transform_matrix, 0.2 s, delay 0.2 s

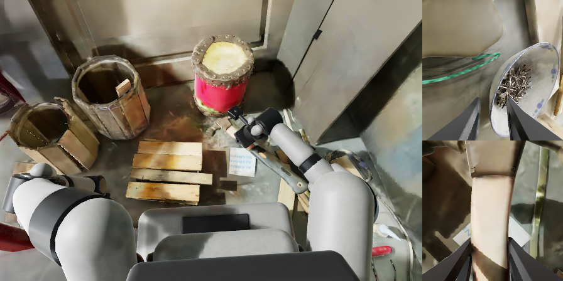R 447 -122 133, 21 27 -94, 62 -78 -8, 34. L 253 468 31, -1 59 -80, 1 80 59, 27. Camera 14 21 990, 45 -3 -89, -7 -100 0
right matrix: 0.753 0.623 0.214 0.447 0.568 -0.778 0.267 -0.122 0.333 -0.080 -0.940 0.133; gripper: 0.034
left matrix: -1.000 0.005 -0.012 0.253 -0.003 0.804 0.594 0.468 0.013 0.594 -0.804 0.031; gripper: 0.027

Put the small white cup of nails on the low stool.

right matrix: 0.585 0.802 0.119 0.414 0.734 -0.587 0.341 -0.014 0.343 -0.113 -0.932 0.159; gripper: 0.000
left matrix: -1.000 0.007 0.000 0.254 0.006 0.808 0.590 0.468 0.004 0.590 -0.808 0.028; gripper: 0.000
